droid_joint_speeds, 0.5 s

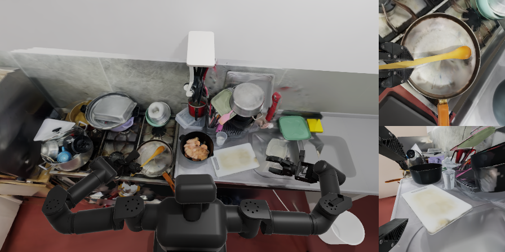R joints -67 -93 82 -74 -119 71 45, 363 -422 137, 39 81 -44, -19 -40 -90, 108. L joints -78 99 -96 -131 58 41 -16, 346 337 31, 37 -33 -87, -73 -68 -5, 16. Camera -154 10 1321, 54 2 -84, 4 -100 1

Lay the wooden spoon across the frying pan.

[0.00, 0.00, 0.00, 0.00, 0.00, 0.00, 0.00, 0.00, 0.04, -0.03, -0.05, 0.06, -0.03, -0.08, 0.01, 0.69]
